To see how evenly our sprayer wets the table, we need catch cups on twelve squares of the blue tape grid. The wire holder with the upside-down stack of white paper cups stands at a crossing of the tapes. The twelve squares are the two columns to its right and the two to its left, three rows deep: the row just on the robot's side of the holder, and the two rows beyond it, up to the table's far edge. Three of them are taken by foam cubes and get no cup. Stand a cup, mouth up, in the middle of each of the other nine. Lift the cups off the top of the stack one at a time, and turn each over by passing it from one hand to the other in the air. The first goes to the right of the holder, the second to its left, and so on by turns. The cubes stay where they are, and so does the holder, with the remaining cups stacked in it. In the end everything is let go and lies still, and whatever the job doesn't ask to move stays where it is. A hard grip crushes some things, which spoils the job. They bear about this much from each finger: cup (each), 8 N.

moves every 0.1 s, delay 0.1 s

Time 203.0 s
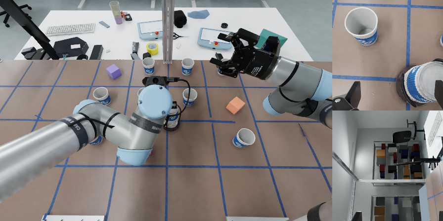C560 R537574352413500550500600500087 L496634332498587550600500504088

L535497495500505500500
L519498497
L510499499
L505499499
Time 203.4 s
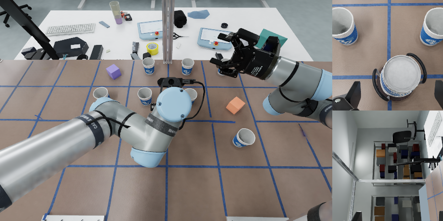C560 R537574352413500550500600500087 L506633330500587550600501499088

L503499500
hold
hold
hold
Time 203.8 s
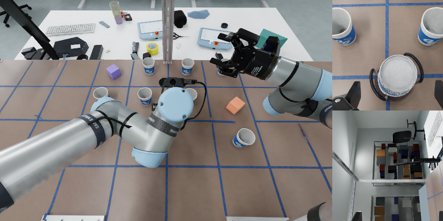C560 R537574352413500550500600500087 L507633330500587550600501498088

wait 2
L501514506
L502540517
L503554522
L501548520
L500536514
